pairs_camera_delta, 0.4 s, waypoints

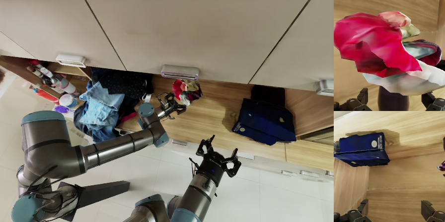R 223 122 546, 57 -60 56, -81 -49 31, 87. L 109 -84 883, 80 -52 29, 60 71 -38, 88. Camera 876, -12 -39 -92

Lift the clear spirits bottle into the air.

R: position x=+0 y=+0 z=+0 grip=+1 | L: position x=-46 y=+30 z=-17 rotation rx=+0.0 ry=+0.1 rz=-0.1 grip=-9
